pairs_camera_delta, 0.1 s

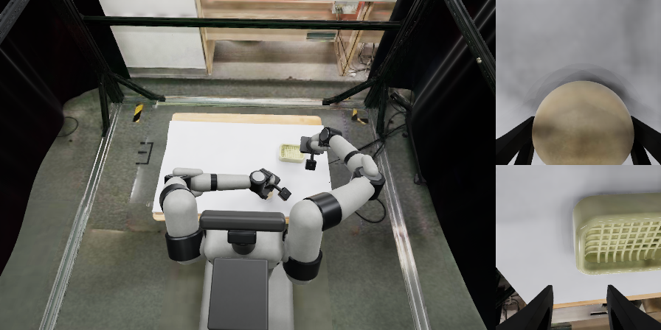R 273 -72 1313, -3 15 99, -99 -13 -1, 38. L 82 118 1287, 1 49 87, -60 70 -38, 65. Camera 1206, -1 -49 -87

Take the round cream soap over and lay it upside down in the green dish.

R: position x=+0 y=+0 z=+0 grip=+1 | L: position x=-1 y=-1 z=-1 rotation rx=-0.1 ry=+0.1 rz=-0.1 grip=-42
